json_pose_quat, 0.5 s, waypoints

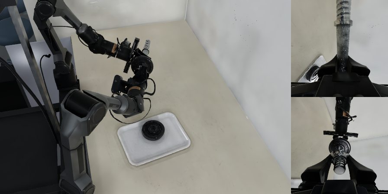R 294 82 222, 36 90 -23, 32 11 94, 46. L 346 191 191, 88 -36 -32, 37 9 92, 22. Camera 98 -745 994, 17 66 -73, 97 -25 0
{"right": {"position": [0.294, 0.082, 0.222], "rotation": [0.036, 0.247, 0.743, 0.621], "gripper": 0.046}, "left": {"position": [0.346, 0.191, 0.191], "rotation": [0.519, 0.620, 0.524, 0.269], "gripper": 0.022}}

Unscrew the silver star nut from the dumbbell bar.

{"right": {"position": [0.292, 0.082, 0.222], "rotation": [0.381, -0.209, 0.751, 0.498], "gripper": 0.044}, "left": {"position": [0.346, 0.190, 0.191], "rotation": [0.516, 0.623, 0.521, 0.271], "gripper": 0.000}}
